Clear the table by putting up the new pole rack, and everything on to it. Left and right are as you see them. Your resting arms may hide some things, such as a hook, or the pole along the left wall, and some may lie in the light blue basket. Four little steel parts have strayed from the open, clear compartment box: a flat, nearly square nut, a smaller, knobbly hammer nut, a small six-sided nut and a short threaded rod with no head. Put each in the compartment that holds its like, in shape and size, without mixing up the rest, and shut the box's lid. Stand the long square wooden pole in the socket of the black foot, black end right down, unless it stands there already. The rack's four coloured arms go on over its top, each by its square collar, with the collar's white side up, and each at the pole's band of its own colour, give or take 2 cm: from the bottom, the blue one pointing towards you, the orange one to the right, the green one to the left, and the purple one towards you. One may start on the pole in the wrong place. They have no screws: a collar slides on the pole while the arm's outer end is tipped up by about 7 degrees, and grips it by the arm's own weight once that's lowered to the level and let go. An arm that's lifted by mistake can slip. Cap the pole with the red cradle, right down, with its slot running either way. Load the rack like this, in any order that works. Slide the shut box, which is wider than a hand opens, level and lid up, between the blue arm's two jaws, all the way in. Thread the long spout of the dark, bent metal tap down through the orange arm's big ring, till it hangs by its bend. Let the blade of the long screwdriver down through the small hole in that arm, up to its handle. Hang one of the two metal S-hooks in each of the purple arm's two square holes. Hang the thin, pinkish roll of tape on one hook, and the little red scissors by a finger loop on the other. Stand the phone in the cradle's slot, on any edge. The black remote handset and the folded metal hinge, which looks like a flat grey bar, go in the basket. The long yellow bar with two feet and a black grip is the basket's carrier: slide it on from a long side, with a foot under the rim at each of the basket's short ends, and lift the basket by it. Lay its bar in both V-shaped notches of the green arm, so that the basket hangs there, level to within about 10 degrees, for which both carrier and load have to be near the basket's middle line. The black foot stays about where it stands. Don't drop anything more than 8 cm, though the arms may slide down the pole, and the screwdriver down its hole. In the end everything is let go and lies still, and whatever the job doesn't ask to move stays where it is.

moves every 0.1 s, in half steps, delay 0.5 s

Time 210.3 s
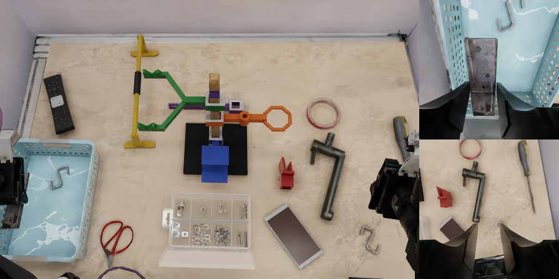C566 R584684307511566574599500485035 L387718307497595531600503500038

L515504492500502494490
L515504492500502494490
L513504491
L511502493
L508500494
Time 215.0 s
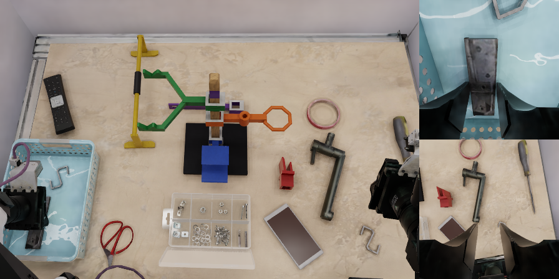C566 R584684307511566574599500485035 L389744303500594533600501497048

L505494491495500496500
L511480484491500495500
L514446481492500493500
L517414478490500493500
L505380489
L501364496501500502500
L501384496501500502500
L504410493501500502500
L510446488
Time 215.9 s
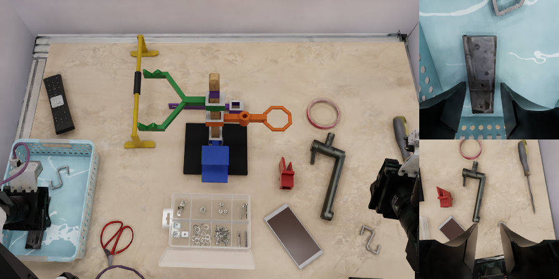C566 R584684307511566574599500485035 L390742302503596529600498497049

L510464486
L508472488
L504472493
L502470494
L501470496
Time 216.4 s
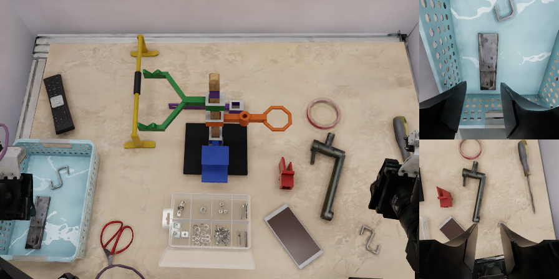C566 R584684307511566574599500485035 L388725305500595532600501497049

L501474498
L501482498
L501494498
hold
hold
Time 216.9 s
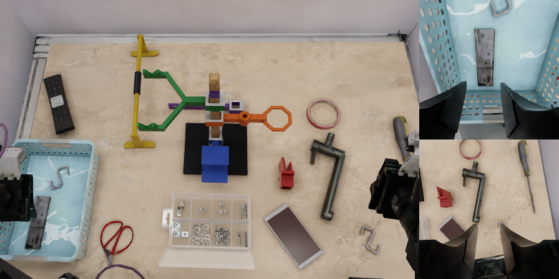C566 R584684307511566574599500485035 L389723303501595531600500497049

hold
hold
hold
hold
hold
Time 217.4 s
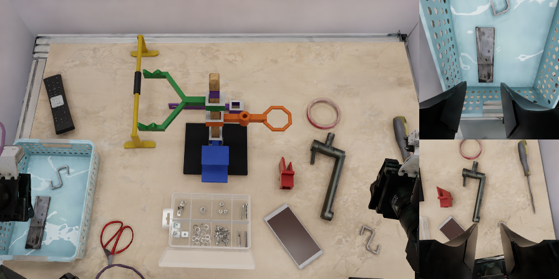C566 R584684307511566574599500485035 L389721303500595532600501497049

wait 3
R493502502495494496466
R489506503492486491466
R475508507488472484477
R462508509484458476500
R445506511481440465500
R436506506482428457500
R428498497488418450500
R426490488495414448500
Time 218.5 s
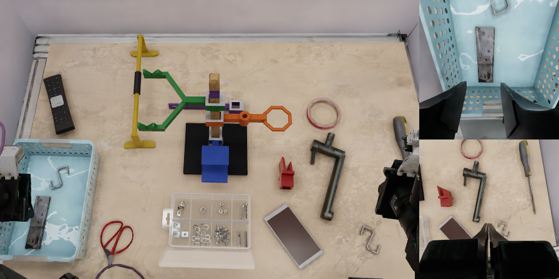C566 R582684307509567574599498490000 L389721303500595531600501497049

R425480480503412447500
R426472474511410449500
R428472468516410448500
R429474464517412449500
R429474458521412450500
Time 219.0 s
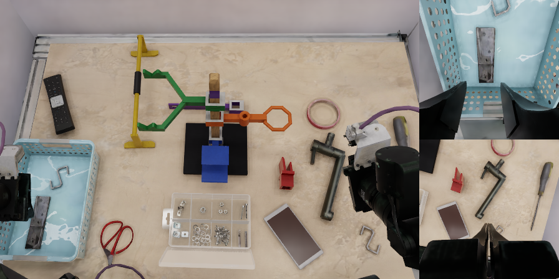C566 R566686310489574567591480537000 L389721303500595532600501497049

R430472456523412451500
R434470449529412452500
R435468445532412455500
R439470438536412457500
R443468433537414459500
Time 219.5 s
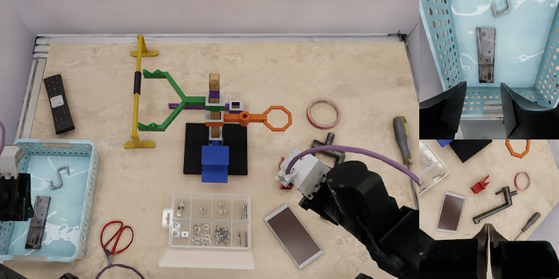C566 R546680304467572560546457577000 L389721303500595532600501497049

R441478426540414458500
R439486423540416456500
R432514421537420446500
R427534424535424438500
R423566431534434427500
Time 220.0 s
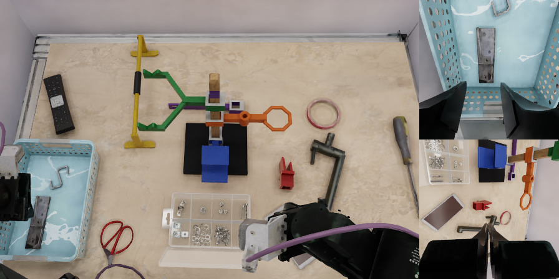C566 R529674291448571547486438578000 L389721303500595532600501497049

R423588435533442418500
R438602448530454419500
R450600458529464425500
R471588471526472435500
R485576475524474442500
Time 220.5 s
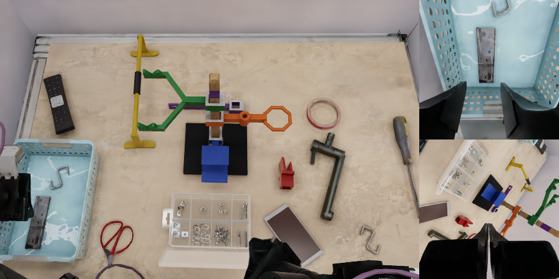C566 R511677273448579531433439544000 L389721303500595532600501497049

R492570477522476446500
R497568476522476448500
R497574482520478454500
R499580489519480458500
R507574504516484469500
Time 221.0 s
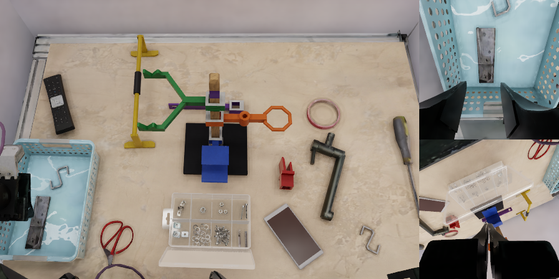C566 R497698262478592532406472518000 L389721303500595532600501497049

R512572516515488479500
R523546528511490483500
R525518535511492483500
R522484544511494484500
R523464555510496486500
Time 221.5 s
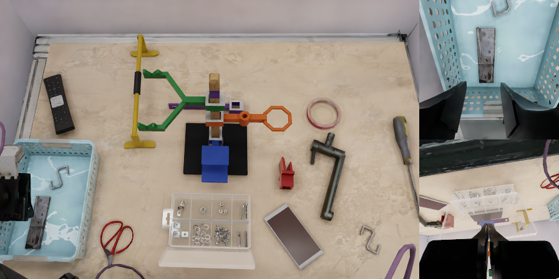C566 R493714257496593536400493507000 L389721303500595532600501497049

R523454561510496488500
R523442561510496488500
R523440555509496492500
R524440547508496494500
R528452533509496492500
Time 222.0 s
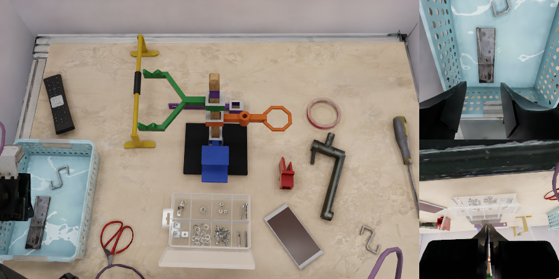C566 R494720260498593537400496504000 L389721303500595532600501497049

R529462523509494490500
R527470514507494490500
R527472514507496490500
R528472512507496492500
R528472512507498492500
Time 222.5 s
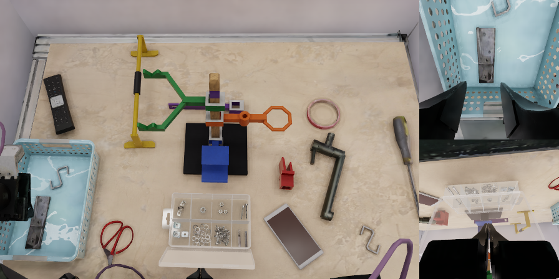C566 R493715268498592538400496505000 L389721303500595532600501497049

R526474512507498492500
R520480510506498493500
R514490508504500493500
R509498505
R503502503
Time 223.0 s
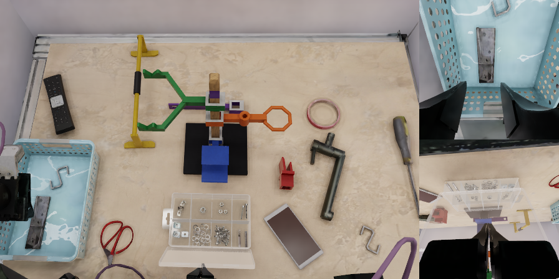C566 R494714268498592539400497503000 L389721303500595532600501497049

R500504500
R498506499
R496508499
R496506499
R496506499
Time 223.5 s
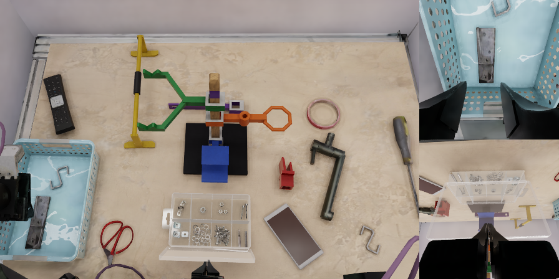C566 R497710270501591541400500502000 L389721303500595532600501497049

R496506499
R496506499
R499508498
R502496494
R507484490501500496500
R509458490
R511436491
R508438494
R506448493501500496500
R511476493500500494500
R514496494500500492500
R512504493500500492500
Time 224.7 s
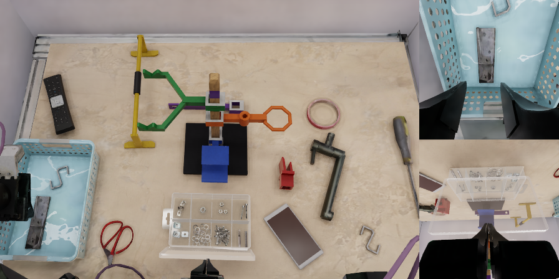C566 R496705270500591541400499503000 L389721303500595532600501497049

R510506495
R506506493
R504504493
R504504493
R504502495
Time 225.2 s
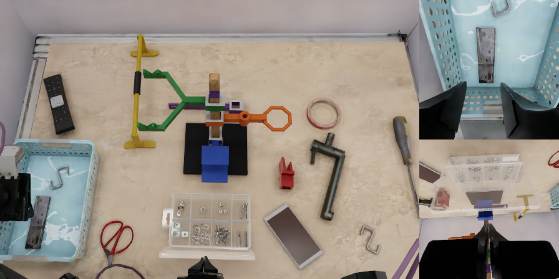C566 R496698270500591541400498503000 L389721303500595532600501497049

R501502496
hold
hold
L513500504498506499472
L527500506496512499472
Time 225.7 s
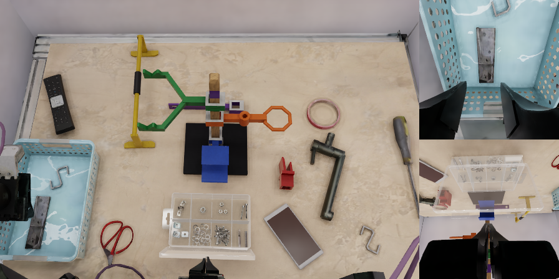C566 R496698269502591541400500503000 L389721303500595532600501497049

L557498513492524500479
L583498516487536500500
L620494511483554501500
L643490503480564504500
L661484484479576508500
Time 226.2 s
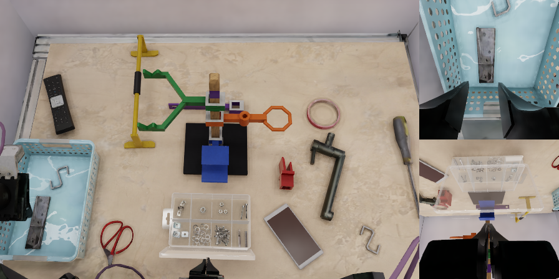C566 R496698269502591541400500503000 L390721304500595532600501495023

L669478467480582511500
L638476458484568512500
L604478458488554511500
L575482458492540512500
L563482456494536513500
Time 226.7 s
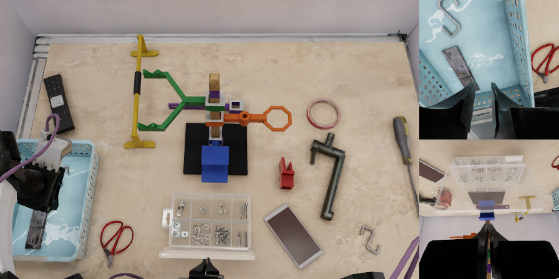C566 R496698269502591541400500503000 L413721309511597520589499455022

L600482459495552517500
L636482464495568517500
L664492482497572518500
L670508499494564519500
L655524511497548518500
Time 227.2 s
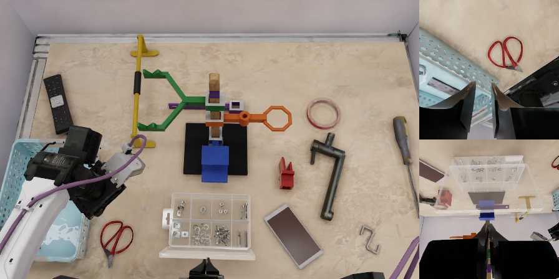C566 R496698269502591541400500503000 L438719303512599508560499420022

L649530518502538515500
L622532510503528511500
L606530502506522508500
L575524495505514506500
L550518494505508504500
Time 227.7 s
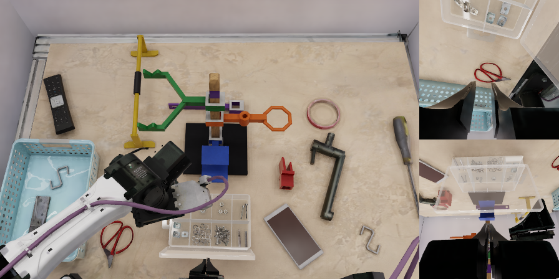C566 R496698269502591541400500503000 L472719299506600500513499401022

L523508499
L508500502
L501496504
L499496504
hold
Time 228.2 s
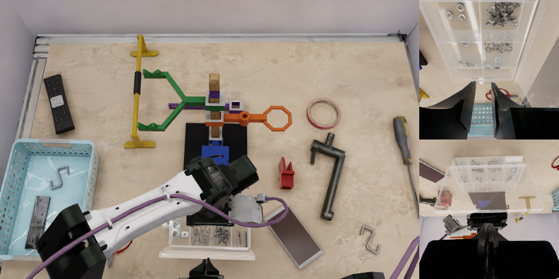C566 R496698269502591541400500503000 L492726299501600499495499400022

hold
hold
hold
hold
hold
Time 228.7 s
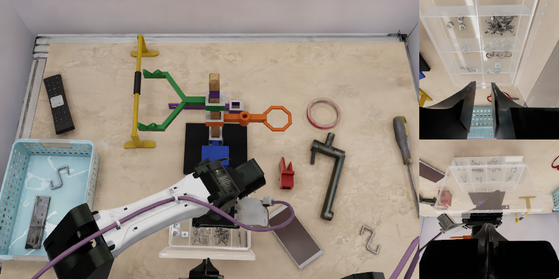C566 R496698269502591541400500503000 L493726300501600500495500400022

hold
L502512501
L507524504501500498500
L508544507
L506562508502498499500
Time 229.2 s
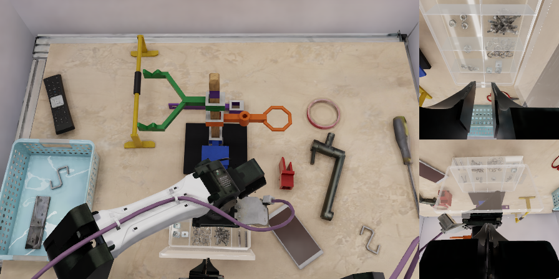C566 R496698269502591541400500503000 L493726300500600502496502400022

L499574504
L492580500
L490568497499500504500
L490556497497500503500
L492536498
L490524497
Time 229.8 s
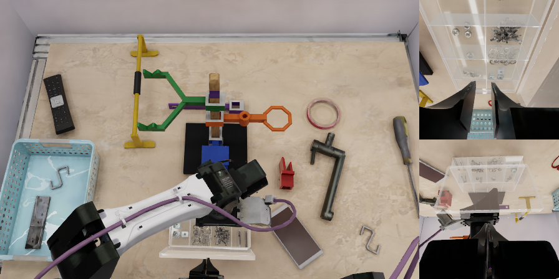C566 R496698269502591541400500503000 L495731301501600503497503400022

L489518495
L485516493
L485516493
L483516493
L485512493
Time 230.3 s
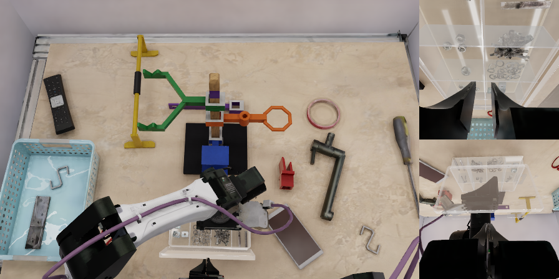C566 R496699269502591541400500503000 L495739301500600502497502400022

L493506496
hold
hold
hold
hold
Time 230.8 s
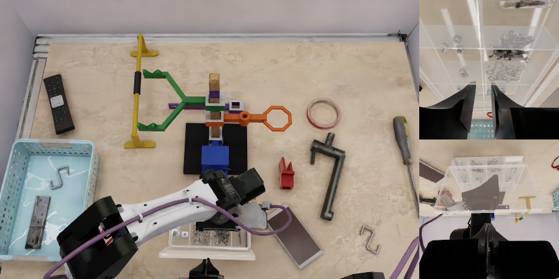C566 R496699269502591541400500503000 L494741300499600502497502400022

L500498500500500500479
L500498500500500500479
L500500500500500500487
L500500500
hold
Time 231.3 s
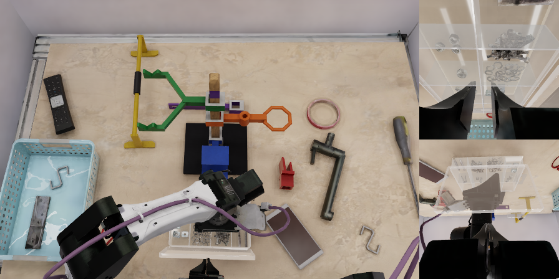C566 R496699269502591541400500503000 L494741300499600502497502400022

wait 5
R508494507499506504500
R516490515498512508500
R537480536496528513500
R553466552493542523500
R583446573492562535500
R605436582491576543500
R623440579491586550500
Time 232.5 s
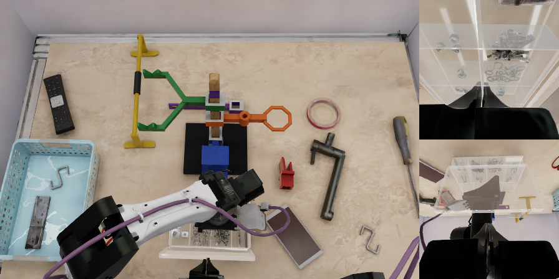C566 R497699269502591541400501504000 L494741300499600502497502400002

R629448570491592550500
R624464560493594550500
R614472553493594550500
R603484547493594550500
R589486545496596555500
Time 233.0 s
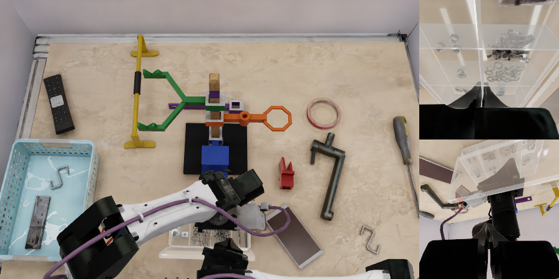C566 R511692282501593537408486537000 L494741300499600502497502400002

R575492543498596556500
R565494542501594559500
R557496540504594557500
R553496539507594559500
R552494534511592560500
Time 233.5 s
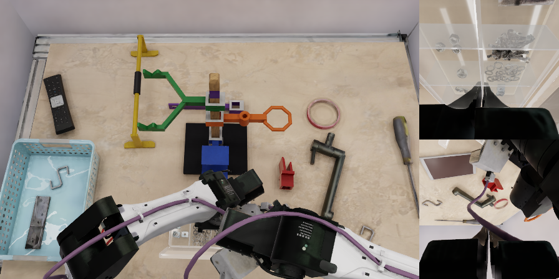C566 R536687294497593535451468581000 L494741300499600502497502400002

R550492534515592561500
R551490532517592561500
R548486533521592563500
R548484533523592561500
R548482533526590560500
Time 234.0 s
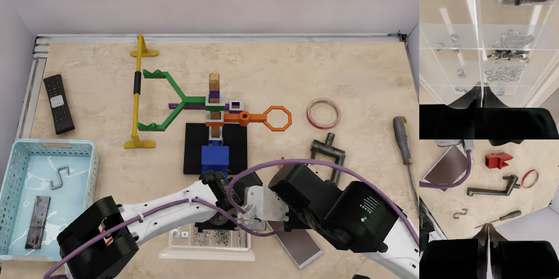C566 R552687301493591540515461591000 L494741300499600502497502400002

R549478531530590559500
R550476529534588560500
R550474528537584557500
R553472526540582554500
R544470526539570545500
